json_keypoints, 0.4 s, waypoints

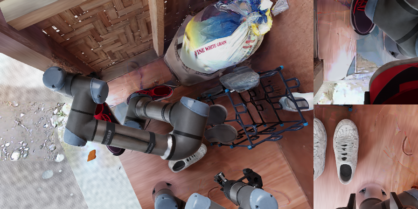R 272 -150 414, -16 -2 -99, 14 -99 0, 44. L -71 414 387, 5 -16 -99, 1 -99 16, 11. Camera 143 207 1368, 3 7 -100, 90 -43 0
{"right": {"points": [291.1, -147.0, 532.1, 267.1, -118.2, 413.6, 276.4, -181.7, 413.7]}, "left": {"points": [-77.5, 432.8, 505.8, -71.0, 398.4, 390.0, -71.3, 429.3, 385.0]}}

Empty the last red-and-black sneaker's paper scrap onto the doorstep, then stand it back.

{"right": {"points": [291.2, -147.0, 532.0, 267.1, -118.0, 413.6, 276.4, -181.9, 413.7]}, "left": {"points": [65.0, 451.0, 476.8, 54.4, 432.6, 358.3, 64.6, 450.2, 356.4]}}
